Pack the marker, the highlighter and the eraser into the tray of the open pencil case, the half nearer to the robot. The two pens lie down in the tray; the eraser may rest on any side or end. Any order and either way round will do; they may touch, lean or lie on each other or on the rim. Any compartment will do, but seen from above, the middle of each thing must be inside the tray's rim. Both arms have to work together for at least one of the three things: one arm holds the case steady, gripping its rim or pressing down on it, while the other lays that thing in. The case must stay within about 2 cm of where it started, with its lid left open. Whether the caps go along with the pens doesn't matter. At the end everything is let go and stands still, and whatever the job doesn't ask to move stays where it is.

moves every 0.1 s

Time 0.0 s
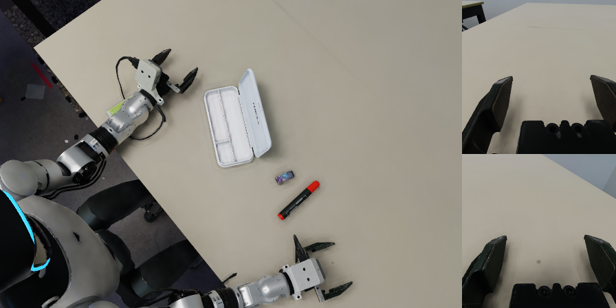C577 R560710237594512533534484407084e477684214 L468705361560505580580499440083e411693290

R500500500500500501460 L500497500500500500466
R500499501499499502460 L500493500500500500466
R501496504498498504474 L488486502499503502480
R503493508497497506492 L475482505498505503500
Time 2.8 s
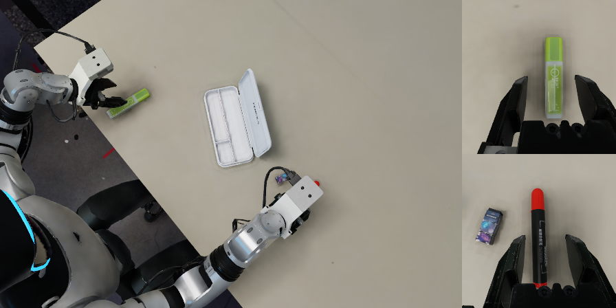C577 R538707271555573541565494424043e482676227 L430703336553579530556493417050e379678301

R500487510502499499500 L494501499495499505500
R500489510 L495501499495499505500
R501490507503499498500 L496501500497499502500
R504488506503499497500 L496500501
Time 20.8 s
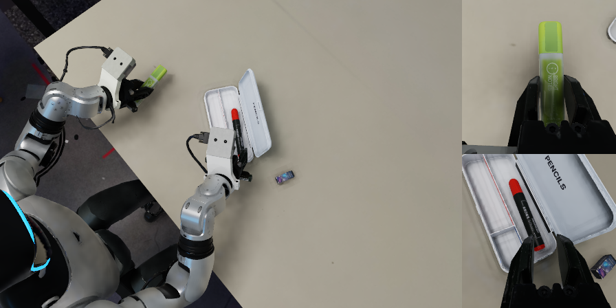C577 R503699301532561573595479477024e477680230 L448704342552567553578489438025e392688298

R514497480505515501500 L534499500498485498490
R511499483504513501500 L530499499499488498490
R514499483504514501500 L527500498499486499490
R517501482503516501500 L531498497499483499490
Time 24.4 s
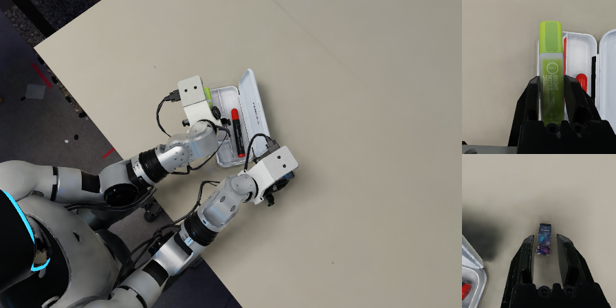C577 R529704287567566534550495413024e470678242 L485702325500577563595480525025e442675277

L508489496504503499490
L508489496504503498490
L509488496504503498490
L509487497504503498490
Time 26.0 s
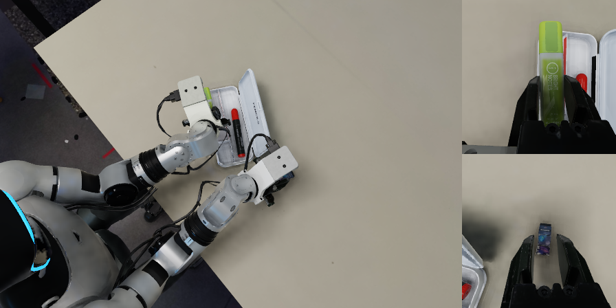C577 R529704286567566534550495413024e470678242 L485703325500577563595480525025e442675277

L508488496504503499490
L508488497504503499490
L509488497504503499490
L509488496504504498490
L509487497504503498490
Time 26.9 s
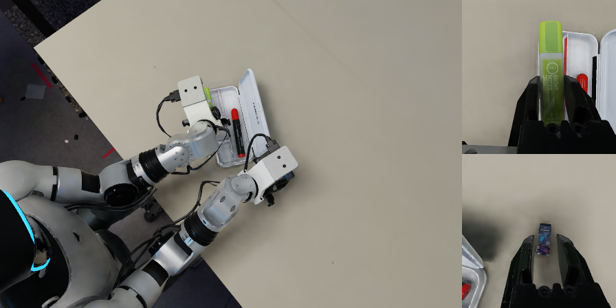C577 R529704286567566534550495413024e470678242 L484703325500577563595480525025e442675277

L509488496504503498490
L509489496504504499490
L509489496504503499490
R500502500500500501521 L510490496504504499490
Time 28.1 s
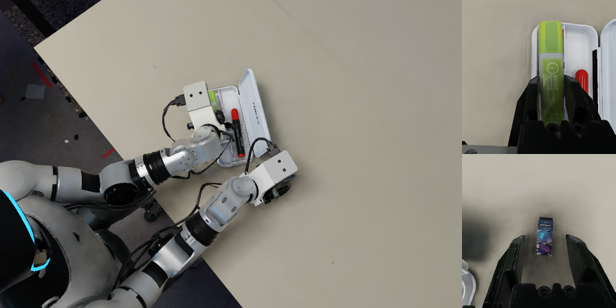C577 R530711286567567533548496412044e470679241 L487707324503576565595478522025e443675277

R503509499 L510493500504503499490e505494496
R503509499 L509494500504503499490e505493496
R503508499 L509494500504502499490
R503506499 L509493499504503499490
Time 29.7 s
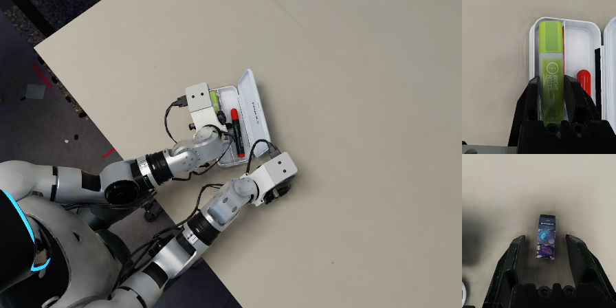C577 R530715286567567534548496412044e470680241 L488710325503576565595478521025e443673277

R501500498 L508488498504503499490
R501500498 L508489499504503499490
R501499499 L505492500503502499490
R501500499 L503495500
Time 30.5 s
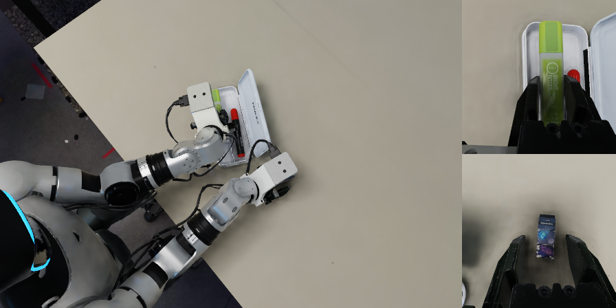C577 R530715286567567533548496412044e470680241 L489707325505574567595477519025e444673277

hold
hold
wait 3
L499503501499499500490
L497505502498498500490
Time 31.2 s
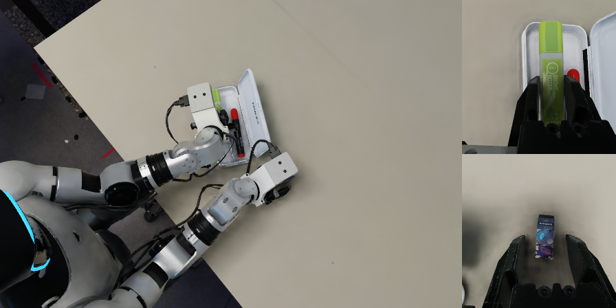C577 R530715286567567533548496412044e470679241 L489707325505574567596477519025e444673277

L496507501497498500490
L495506503497498500490
L497505502
L498502502
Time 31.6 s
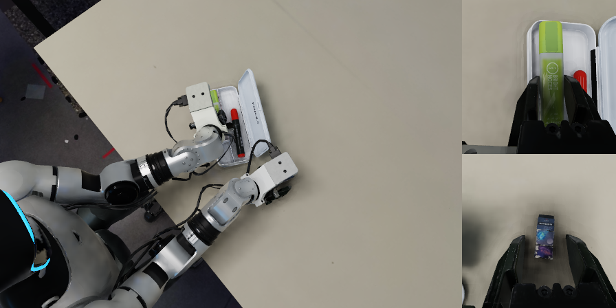C577 R530715286567567533548496412044e470679241 L488709325503575566595478520025e443673277

hold
hold
hold
R500500500500500501460 L500501501500499499514
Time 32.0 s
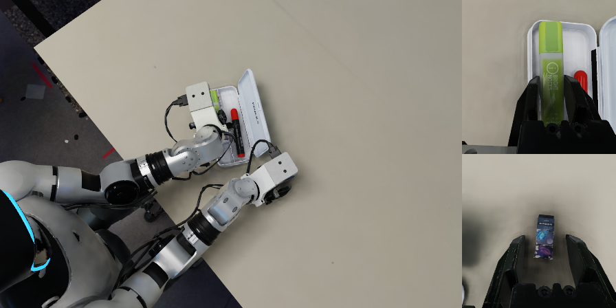C577 R530715286567567533548496412036e470679241 L488709325503575566595478521025e443673277

R500500500500500501460 L500501500500499499506
R500500500500500500472
R500499500501500500482
R500499500501500500482
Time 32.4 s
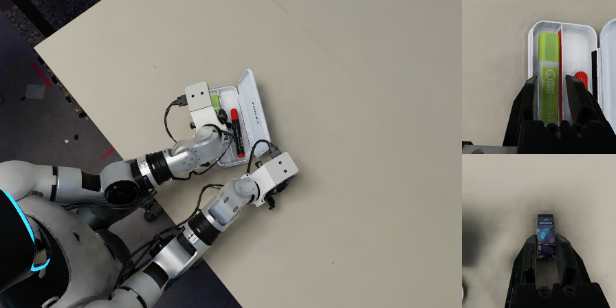C577 R530715286566567533548495412019e470679241 L488709325503575566595478522030e443673277

R500499500501500500482
hold
hold
hold
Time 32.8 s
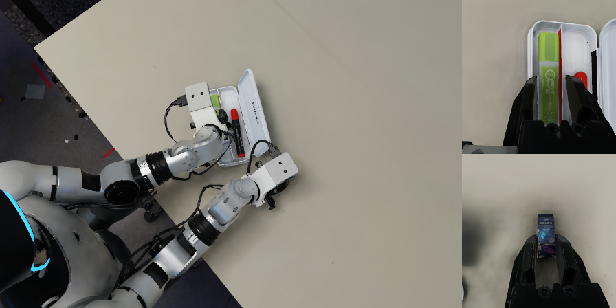C577 R530715286566567533548496412019e470679241 L488709325503575566595477521030e443674277

L500497500
L499493499
R500497500 L498484499
R499493500 L497477498
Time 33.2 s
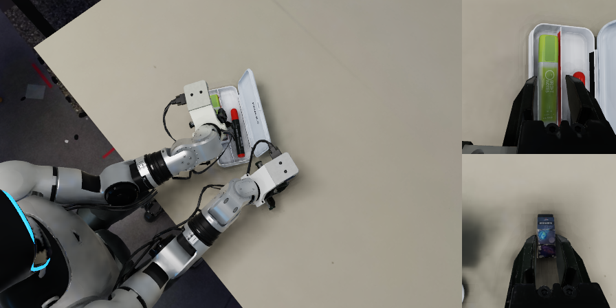C577 R531714286567567533548496412019e470680240 L487706325503575566595477522030e443674277

R496486498500496500490 L500479507504508501500
R494479497501492499490 L502485515508515502500
R490480495501484498490 L504491522511519503500
R486483494502479498490 L505493523511520502500
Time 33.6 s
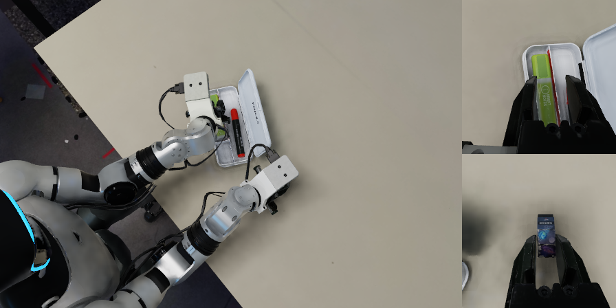C577 R530708283564565541557495418019e471682236 L487702331512570571598479505030e441677278

R482486495502477498490 L505496521511520502500
R478487500503476499490 L504498518511520502500
R476490503503476499490 L502499515511520502500
R475492504503476500490 L501499514511520502500
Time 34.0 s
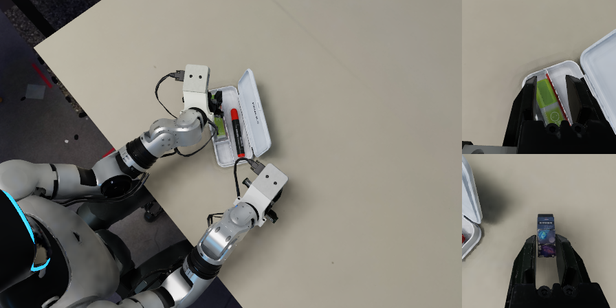C577 R523704281551563559578495438019e475684226 L487703338526561575596484479030e435682283

R474492507503476501490 L499499511510521502500
R473492508502476501490 L498499508510521501500
R473493511502477501490 L496500504510520501500e478515506
R472494513501477502490 L496500501510520501500e476514506
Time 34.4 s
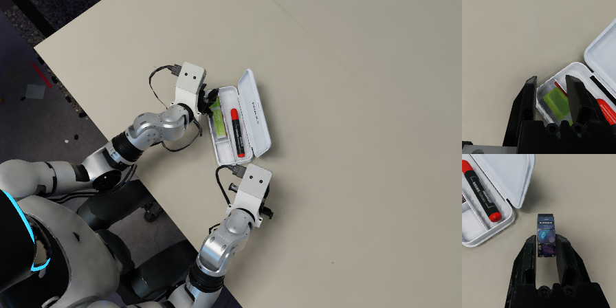C577 R515702284534562571591495460019e478683219 L486705341542554573590488458030e428687286

R472494516501477502490 L492501500511519502500
R472493519500478502490 L490503499512519501500
R473494521499479502490 L494506496509516500500
R476497519499481502490 L497506497507512499500
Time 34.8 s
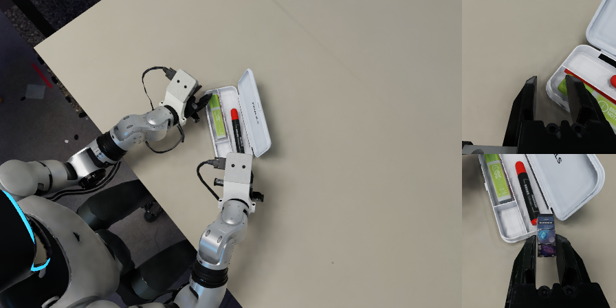C577 R503700291509563577600496492019e482679220 L482708340558546567576498436030e417692288

R485498514499487502490 L499504500505507499500
R489499512499490501490 L498504502503502499500
R492499512499492501490 L498505504
R493499511500492501490 L496506504
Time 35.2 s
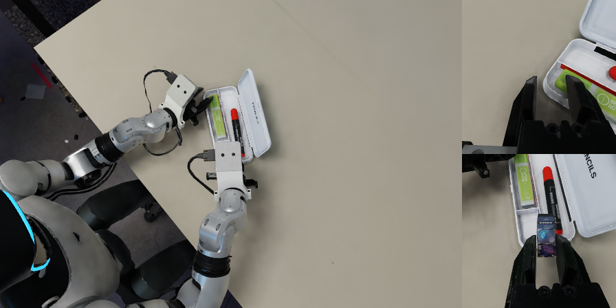C577 R498700295498565576600497506019e484676222 L483710340561544566573500432030e415692289

R495498510500494501490 L497505504
R496497508501495501490 L496506503
R498497507501497501490 L495506503
R500498507501497501490 L495508502
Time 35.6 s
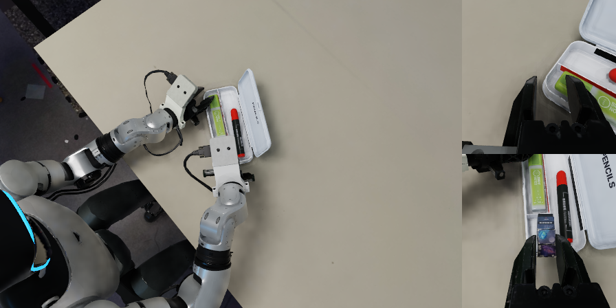C577 R495701298490566574599498515019e484674224 L483710340562542566573500432030e415693289

R501499507501496500490 L495509502
R501501507501495500490 L494511502
R501500506501497500490 L494511502498499502500
R503497505 L493511501497499503500
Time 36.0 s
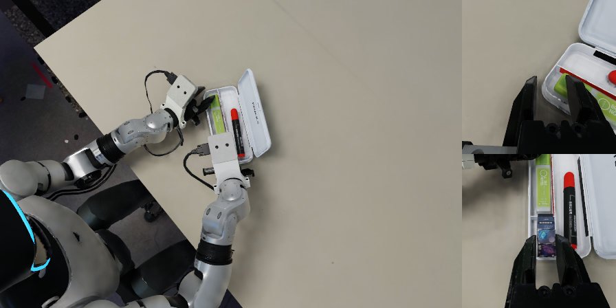C577 R493702299485567573598498522019e484673226 L484710340563540567573499432030e415693288

R503495504 L492511501497499503500
R504494503 L492511501497499503500
R504495503 L493510501498498503500
R504495503 L492511501497498503500
R504494503 L492511501497498503500
R504494503 L493511501497499503500
R504495503502502501490 L492511501497499503500
R504494503502502501490 L492511501497498503500
R505494503502502501490 L492511501497498503500
R505494502 L492511502497498503500
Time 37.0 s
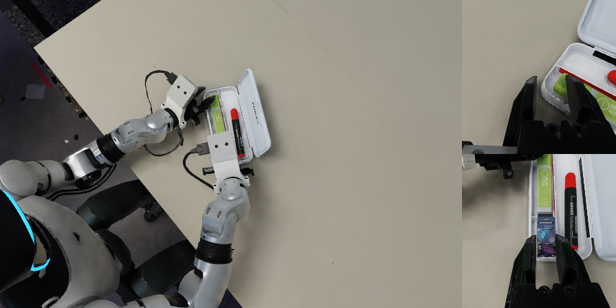C577 R493702300485567572598498522019e484673226 L484710340563540566573499431030e415693288

R505494502502502501490 L492511501497498503500
R504494503503502501490 L492511501497498503500
R504494503503502501490 L492511501497498503500
R505494503503502500490 L492511501497499503500
R505495502 L492511501497499503500
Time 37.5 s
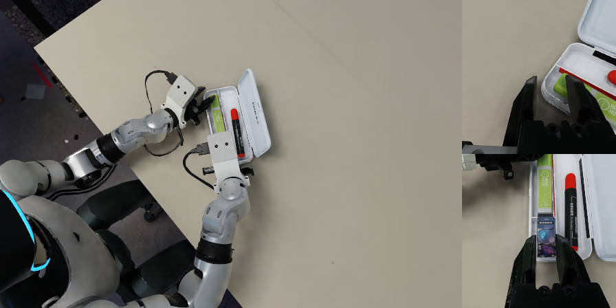C577 R493702300484567573597498523019e484673226 L484710340563540566573499431030e415693288

R504495502 L492511501497498503500
R504495502 L492511502497498503500
R504495502 L492511502498498504500
R505495501 L492511501497498503500
R505495501 L492511501497498503500
R505495501 L492511501497499503500
R505496501 L492511501497499503500
R506496501 L492511501497498503500
R505496501 L492511502498498503500
R506498502501502501490 L492511501497498503500
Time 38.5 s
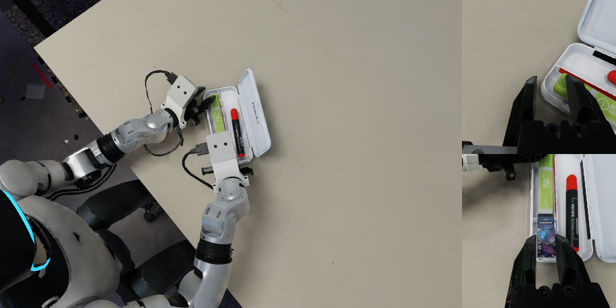C577 R493702300484567573597498523019e484673226 L484710340563540566573499431030e415693288

R506500502 L492511501497498503500
R506506503500502501490 L492511501497498504500
R504508505500501500490 L492511501497498503500
R504506504 L492510501497499503500
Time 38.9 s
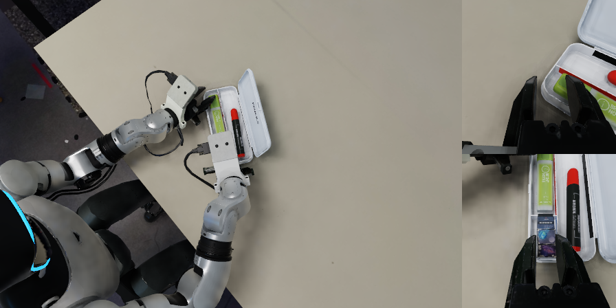C577 R493706300484568572597498523019e484674227 L484710340563540566573499431030e415693288

R505505503 L492510501497499503500
R504504504 L492511501497498503500
R504505504 L492510502498498503500
R504505503 L492510502498498503500
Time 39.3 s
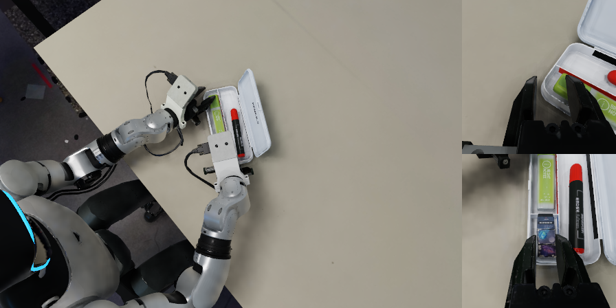C577 R493708301484568571597498524019e483674228 L484710340563540566573499431030e415693288

R504503503 L492511501497498503500
R504504503 L492511501497498503500
R504505503501502501490 L492511501497498503500
R504503503501503501490 L492511501497499503500
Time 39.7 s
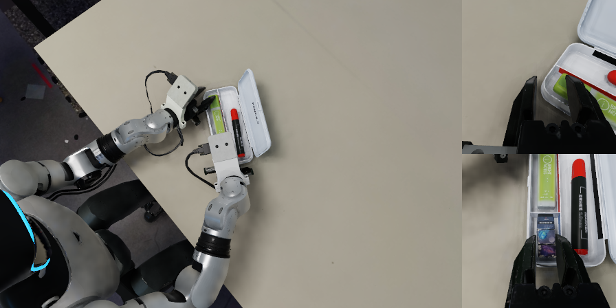C577 R493711301484568571597499524019e483675228 L484710340563540566573499431030e415693288

R504500502501503501490 L492511501497498503500
R504498502502502501490 L492511501497498503500
R504498501 L492511501497498503500
R504497501 L492511501497499503500
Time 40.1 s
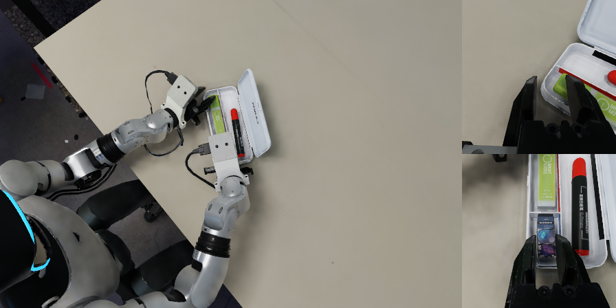C577 R493711302484568571597498524019e482675228 L484710340563540566573499431030e415693288

R505497501 L492511501497498503500
R505497501 L492511501497498503500
R505497501 L492511501497498503500
R505497501501503501490 L492510501497498503500
R505497501501503501490 L492511501497498503500
R505497501 L492511501497499503500
R504497501 L492510501497499503500
R504497501 L492511501497498503500
R504497501 L492510502498498503500
R504497501 L492510502498498503500
R504497501 L492511501497498503500
R504497501 L492511501497498503500
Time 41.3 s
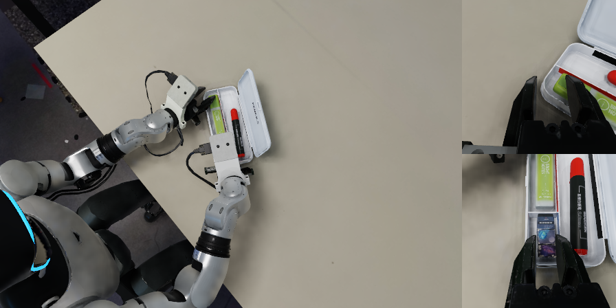C577 R493711301484568572597499523019e482675228 L484710340563540566573499431030e415693288

R502498501 L492511501497498503500
L492511501497498503500
L492510501497498503500
L492511501497498503500
L492511501497498503500
L492510501497499503500
L492511501497498503500
L492510501497498503500
R500500500500500500514 L492510502498498503500
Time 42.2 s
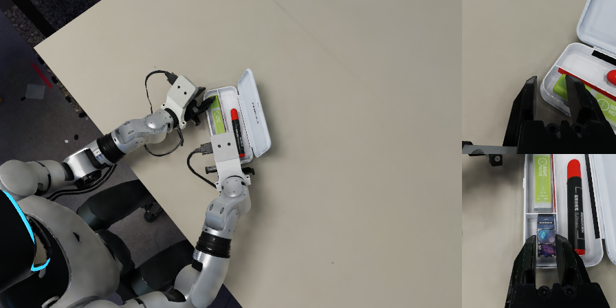C577 R494710302485567572598499521020e482675228 L484710340564540566572499431030e415693288

R500500500500500500505 L492510501497498503500
L492510501497498503500
L492510501497498503500
L492510502498498503500
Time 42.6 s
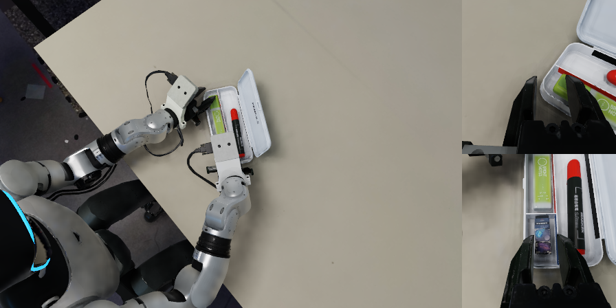C577 R494710302485567572598499521024e482675228 L484710340563540566573499431030e415693288

L492510502498498503500
L493509502498499503500
L493510501498499503500
L493509501498498503500
R500499500 L493509502498498503500
R500498500 L493509502498498503500
R501494500 L493509502498499503500
R501491499 L493509502498499503500
R501486498 L493509502498499503500
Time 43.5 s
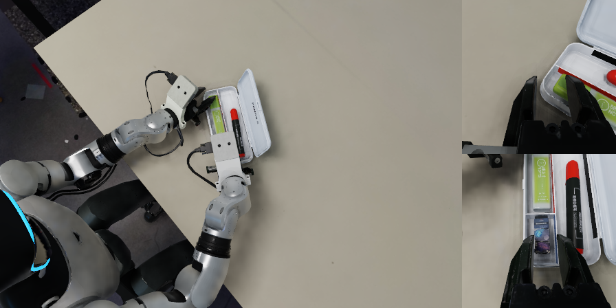C577 R494709301485568572598499521024e483675228 L484710340564540566572499431030e415693288

R502483498 L493509502498498503500
R494482497 L493506502498498503500
R487483494 L493502502498498503500
R476489492 L493494502498498502500
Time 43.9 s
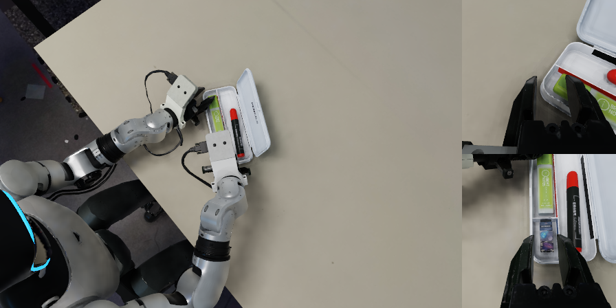C577 R492704301485567572598499522024e484674227 L484710340563541566573499431030e415693288

R473497490 L494487502
R478500493 L496486502
R481499495 L498480503
R483500495 L500474505502499497500
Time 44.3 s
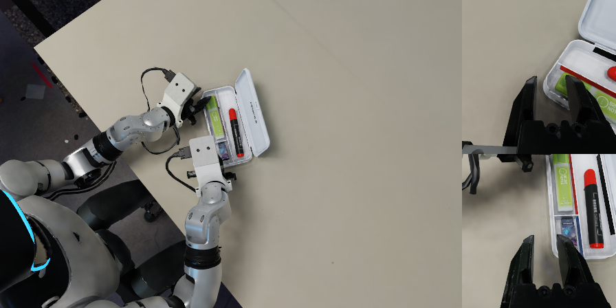C577 R484704298485568572598499521024e482678225 L481709339560546565573500432030e415692289

R483500495 L500473505502500497500
R486500496 L500476505502500497500
R490500497 L498482506502499497500
R493500497 L496486507501499497500
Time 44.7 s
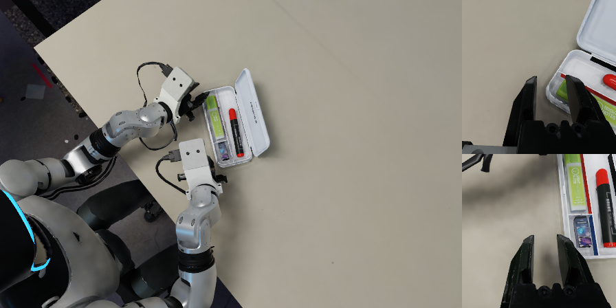C577 R479704296485567572598498521024e480680224 L480704340560546565573501432030e415691291

R494500498 L495487508501499497500
R495500498 L494488507501499497500
R495500498 L494489507502499497500
R496500498 L495490506502500497500
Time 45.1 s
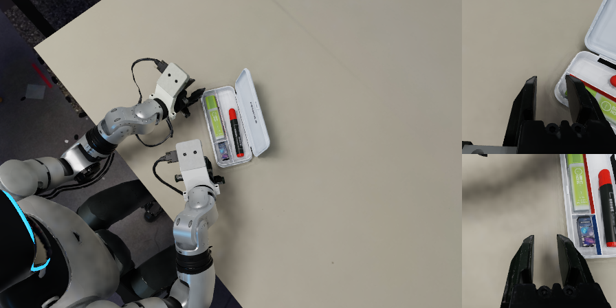C577 R478703296486567572598498521024e479680224 L478703342560546566574501432030e414691291

R497501499 L498490505501500497500
R497501499 L501491503501500497500
R498501499 L501491503501499497500
R498501499 L502490503502499496500
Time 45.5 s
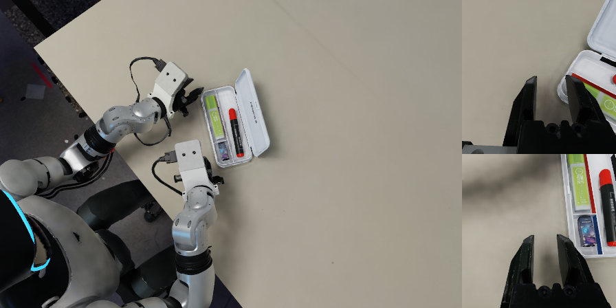C577 R478703296486567572598498521024e479681224 L477703342560546566574501432030e413691292

R498501500 L502491503502500496500
R498501500 L502490503502500496500
R498502500 L502491503502500497500
R499502499 L502491503502499497500
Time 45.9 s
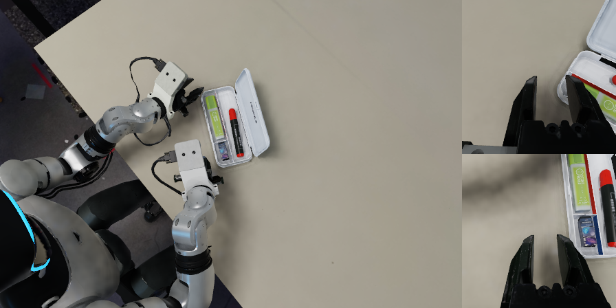C577 R478703296486567572598498521024e479681224 L477703342560546565573501432030e413691292

R499501499 L502491503502499497500
L502491503501499497500
L502491503501500497500
L502491503501500497500
L502491503502499497500
L502491503502499497500
L502491503502499497500
L502491502501500497500
L502491503501500497500
L502491503502500497500
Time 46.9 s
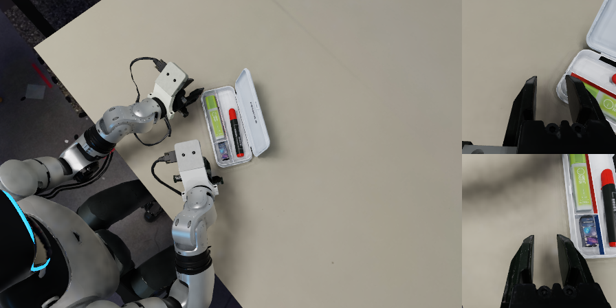C577 R477703296485567572598499521024e479681224 L477703342560547565573501432030e413691292

L502490504502499496500
L502490504502499496500
L502490503502499497500
L501491503502499497500
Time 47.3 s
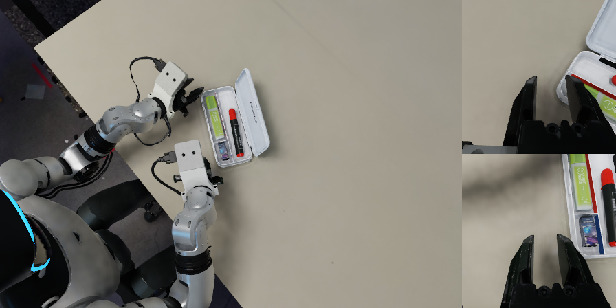C577 R477703296485567572598499521024e479681224 L477703342560546565573501432030e413691292

L502491503502499497500
L502491503501500497500
L502491502501500497500
L502491502501500497500
L502490503502499497500
L502490503502499496500
L502490503502499496500
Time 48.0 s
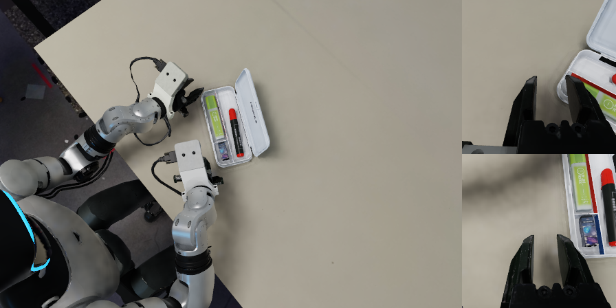C577 R477703296485567572598499521024e479681223 L477703342560546565573501432030e413691292

L502490503502499496500
L502491503502500497500
L502491503502500497500
L502491503502499497500
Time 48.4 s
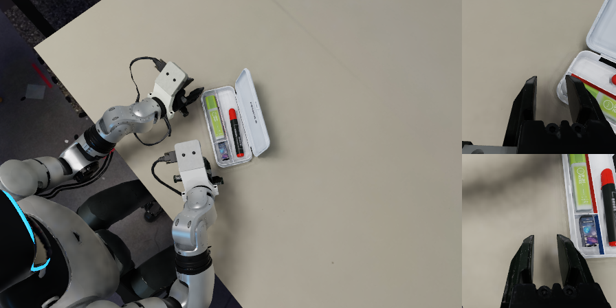C577 R477703296485567572598499521024e479681223 L477703342560546565573501432030e413691292

L502491503502499497500
L502491503501499497500
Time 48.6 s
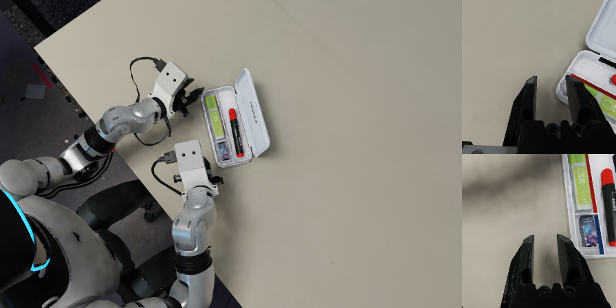C577 R477703296485567572598499521024e479681223 L477703342560546565573501432030e413691292

done
